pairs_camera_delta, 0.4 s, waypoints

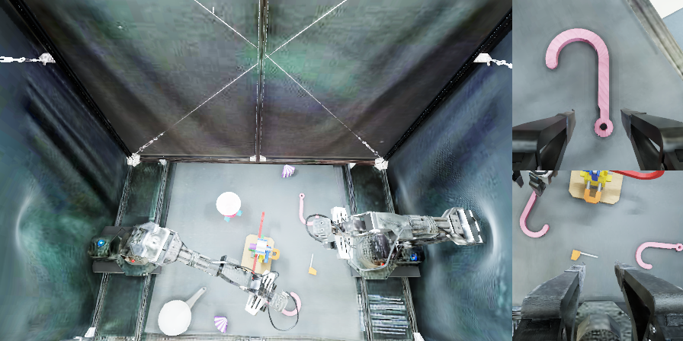R 216 224 933, -43 40 81, 0 -90 44, 28. L 51 482 1081, 40 60 69, -50 77 -39, 44. Camera 1240, 1 -44 -90

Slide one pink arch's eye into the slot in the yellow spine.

R: position x=+0 y=+0 z=+0 grip=+1 | L: position x=+23 y=+41 z=+37 rotation rx=+0.1 ry=+0.3 rz=+0.2 grip=+1
